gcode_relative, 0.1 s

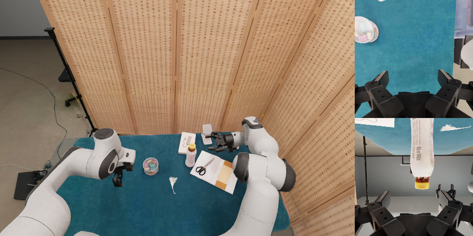R 609 -199 212, -10 99 -13, -99 -11 -1, 85. L 324 255 292, -2 -2 -100, -100 -4 2, 84. Camera -85 -6 1141, 70 0 -72, 3 -100 2

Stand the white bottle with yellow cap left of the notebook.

M2
